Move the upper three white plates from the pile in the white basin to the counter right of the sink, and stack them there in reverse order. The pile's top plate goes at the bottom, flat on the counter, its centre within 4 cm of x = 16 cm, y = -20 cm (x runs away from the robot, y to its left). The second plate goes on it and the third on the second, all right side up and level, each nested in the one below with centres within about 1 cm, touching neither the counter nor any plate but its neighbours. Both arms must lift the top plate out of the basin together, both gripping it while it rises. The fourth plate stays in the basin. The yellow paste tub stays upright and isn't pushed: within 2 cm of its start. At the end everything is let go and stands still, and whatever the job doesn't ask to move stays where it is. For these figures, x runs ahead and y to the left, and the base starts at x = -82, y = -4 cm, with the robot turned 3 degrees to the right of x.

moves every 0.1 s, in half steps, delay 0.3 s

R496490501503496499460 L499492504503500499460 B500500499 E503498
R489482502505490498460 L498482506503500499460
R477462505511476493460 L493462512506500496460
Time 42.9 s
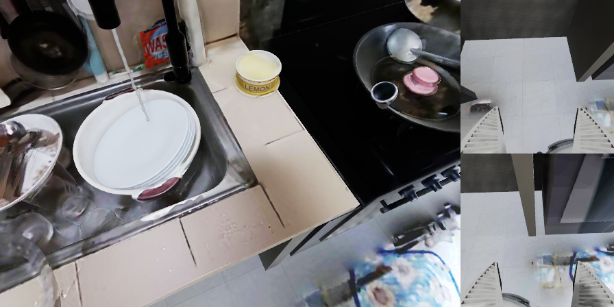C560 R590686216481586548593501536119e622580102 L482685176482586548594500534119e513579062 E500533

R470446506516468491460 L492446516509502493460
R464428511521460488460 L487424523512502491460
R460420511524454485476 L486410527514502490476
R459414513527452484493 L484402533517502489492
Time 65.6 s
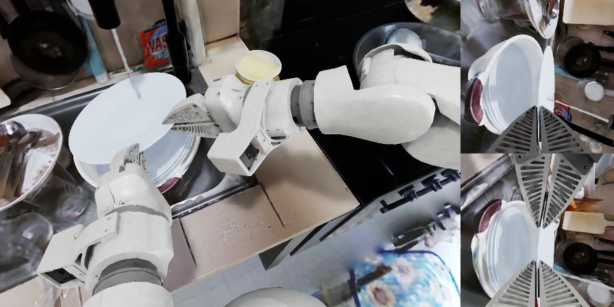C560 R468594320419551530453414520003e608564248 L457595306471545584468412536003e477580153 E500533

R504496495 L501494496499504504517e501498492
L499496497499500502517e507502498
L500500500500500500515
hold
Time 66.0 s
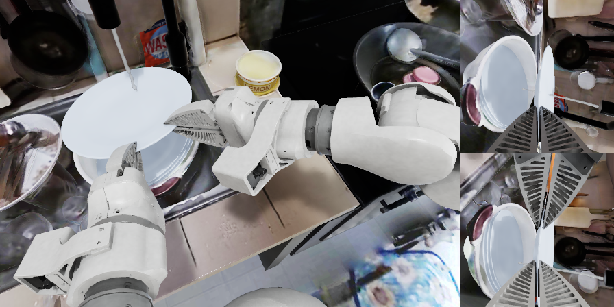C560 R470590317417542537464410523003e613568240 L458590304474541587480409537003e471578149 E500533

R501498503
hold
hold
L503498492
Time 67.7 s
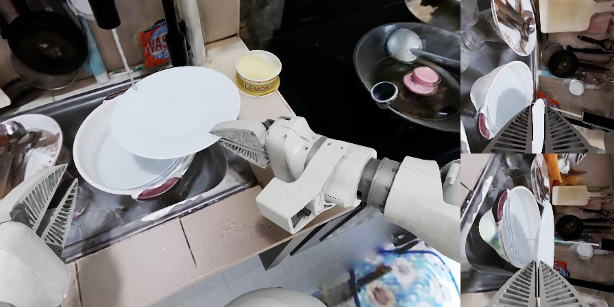C560 R492593314427538557472407525003e629568221 L439581287484541590485409539019e458566127 E500533

R612538472502526501497 Le482488498
R608534477502522501497 Le480486497
R593530484501516498497
R577530487497512497497
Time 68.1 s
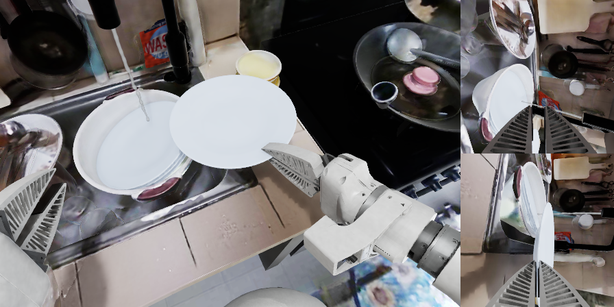C560 R515599309440534572479406528003e640563204 L437581285486541590487409539019e456563125 E500533

R552518491498508499497
R532512493
R513508494 Le485490499
R502506494 Le485492499
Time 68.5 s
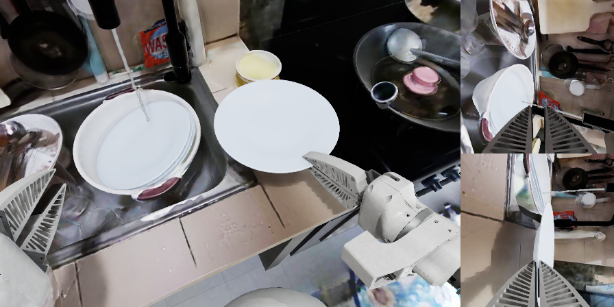C560 R533603308448534579482406529003e646557195 L437582285486541590487409540019e454562124 E500533

R497504497
R497504497
R497504497
R497502497
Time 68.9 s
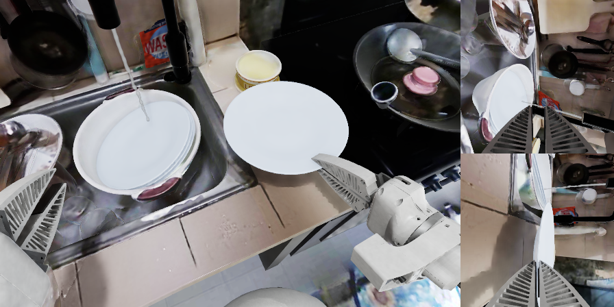C560 R536604307449534579482406529003e648555194 L437582285486541590487409539019e452561124 E500533

R497502497
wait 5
R499508502
R499514504
R494530511502498501497
R490540516
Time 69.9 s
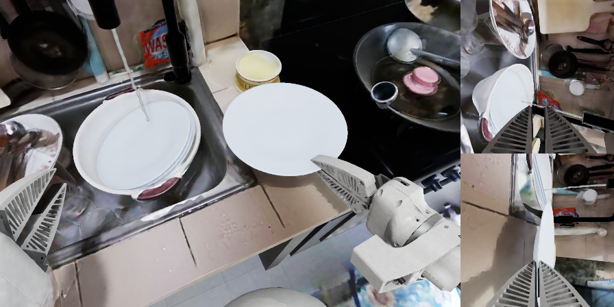C560 R536605307449534579483406529003e648555194 L437581285486541590487409539019e452561124 E500533

R493542514504498501497
R493532514
R494524511
R497516509
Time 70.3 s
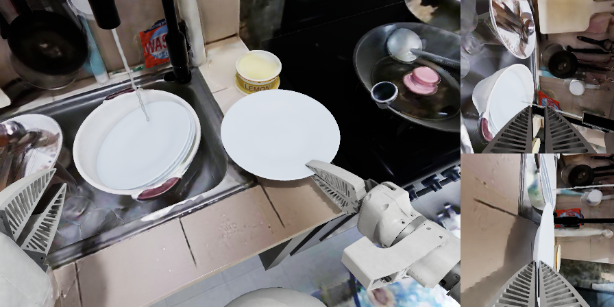C560 R535611308448534578482406529003e646557194 L437581285486541590487409539019e452561124 E500533

R498508506
R499506502
R499494504497502497517
R497482508492504493517
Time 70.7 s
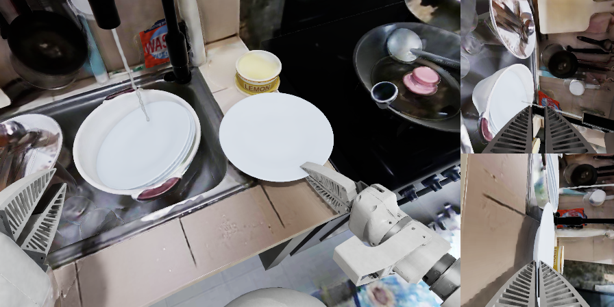C560 R534617310447532579483405527003e643560194 L437581285486541590487409539019e452561124 E500533

R498484506481504487515
R500490506474502482500
R502488507474500482500
R505484510478500484500
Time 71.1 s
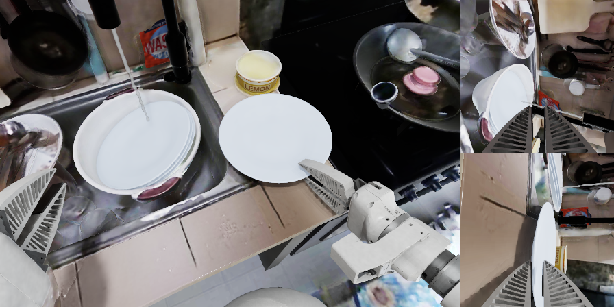C560 R533617310450539577480408533017e643561196 L437581285486541590487409539019e452561124 E500533

R509482505489502490500
R511480500
R515492488
R517502483
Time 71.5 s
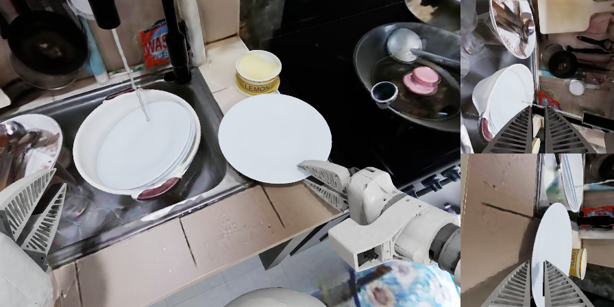C560 R533617309455557568470418549019e643561204 L437581285486541590487409539019e452561124 E500533

R517500487
R517498489
R517494487
R518490485
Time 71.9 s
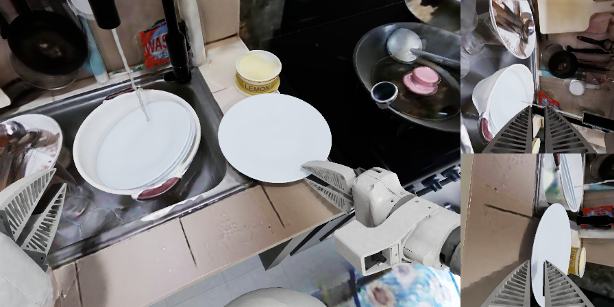C560 R534615306456558568470419549019e644559204 L437581285486541590487409539019e452561124 E500533

R514494490
R510498497
R508498503
R507498505
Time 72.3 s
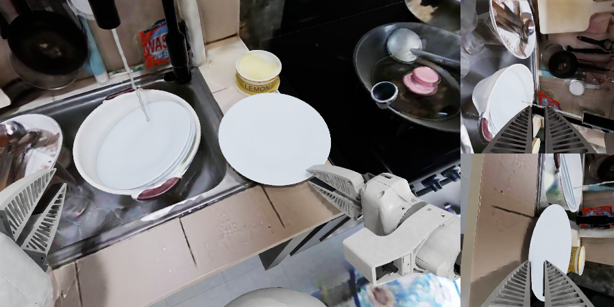C560 R536614304456558568470418549020e646557203 L437581285486541590487409539019e452561124 E500533

R507500505
R507500505
R506500502
R504502499
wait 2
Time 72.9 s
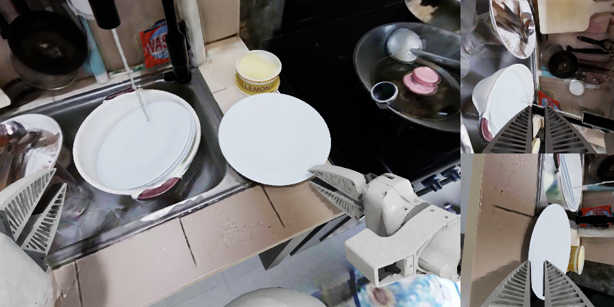C560 R537613304456558569470418549020e647557202 L437581285486541590487409539019e452561124 E500533

hold
R503490492 L500506511499498497487
R505480487500498500500 L499512521497496497487
R480462478501492498500 L492524546494492494495
R456454469499486497500 L491532567491488490505
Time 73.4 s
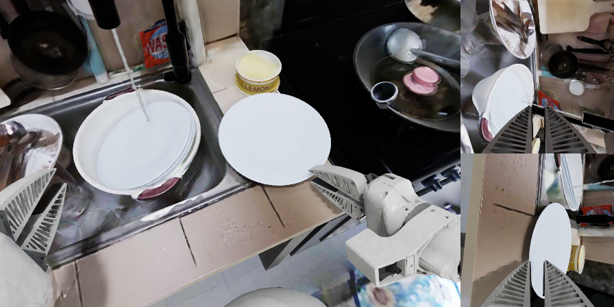C560 R537613304456558569469419549020e647557202 L438582286486541590486409540015e452561125 E500533

R413450488501478496500 L486536591490484488505e477538623
R382454504502472494500 L483538607490482486505e479532641
R362458529505470498500 L478538613490482486505
R355462543507468498500 L482538615491480484505
